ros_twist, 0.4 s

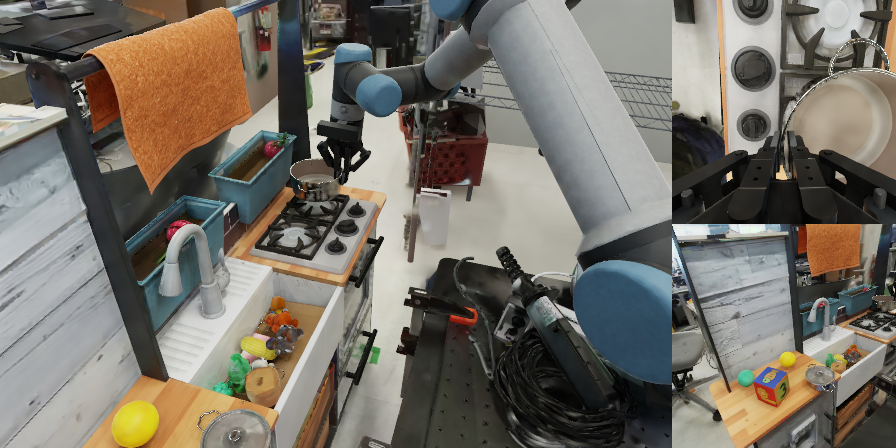R 631 -448 116, 8 1 -100, 99 9 8, 6. Camera 276 515 664, 30 -78 -56, -93 -36 0

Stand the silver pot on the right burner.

twist: {linear: {x: 0.004, y: -0.007, z: -0.038}, angular: {x: 0.00, y: 0.00, z: 0.00}}
gripper: {position: 0.000}
